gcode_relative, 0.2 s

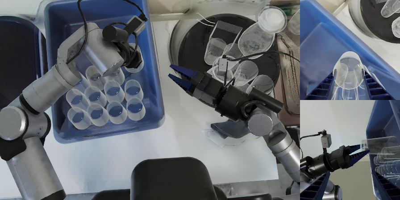R 415 -75 291, 61 79 -1, -3 0 -100, 84. L 500 45 231, 31 -28 -91, -68 -73 0, 52. Camera 120 12 1269, 21 -1 -98, -7 -100 0

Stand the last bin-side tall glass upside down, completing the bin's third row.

T1 G91 G1 X0.0 Y0.0 Z0.0 A0.0 B0.0 C0.0 S84.7
T2 G91 G1 X-3.4 Y1.3 Z-33.4 A0.0 B0.0 C0.0 S10.2
